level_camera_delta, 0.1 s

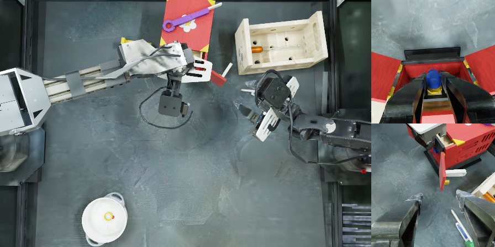R 146 773 117, -68 59 44, 55 0 83, 43. L 1 836 189, 2 100 9, -99 1 14, 17. Camera 952, 2 100 7, 100 -2 0

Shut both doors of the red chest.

R500500500500500500501 L501500507500500500483
